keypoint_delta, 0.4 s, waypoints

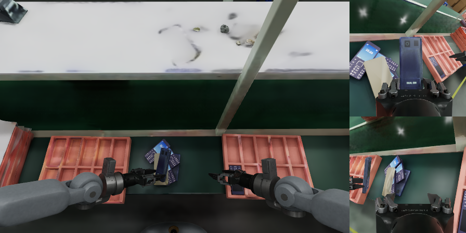R 173 842 191, -57 73 37, 82 50 27, 76. L -59 867 194, 74 60 31, 67 -58 -47, 54. Camera 1024, 0 88 47, 100 -1 0

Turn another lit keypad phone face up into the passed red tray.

R475494542457389471399431524 L499469551508447502581406474
